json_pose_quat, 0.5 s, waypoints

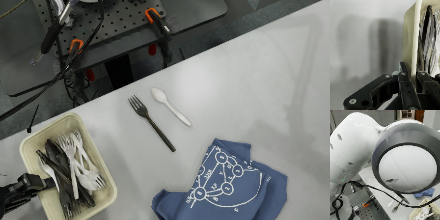R 438 -274 70, -9 67 -74, -8 73 68, 10. Camera 628 -82 808, -31 14 -94, 41 91 0
{"arm": {"position": [0.438, -0.274, 0.070], "rotation": [0.028, 0.056, -0.930, -0.361], "gripper": 0.010}}

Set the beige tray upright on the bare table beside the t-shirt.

{"arm": {"position": [0.398, -0.083, 0.079], "rotation": [0.026, 0.069, -0.934, -0.349], "gripper": 0.011}}
